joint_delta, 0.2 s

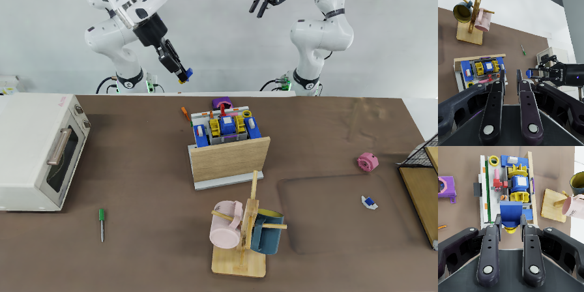R joints 37 -28 -9 -127 20 126 -80, 426 -116 378, 21 51 -83, 94 11 31, 28. L joints -21 -39 -19 -119 -18 129 -34, 383 75 541, 58 -45 -68, -10 -87 49, 19. Camera 1031 -35 884, -58 3 -81, 1 100 2

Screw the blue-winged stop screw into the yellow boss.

R535548510582531514473473 L500531498514484510486499
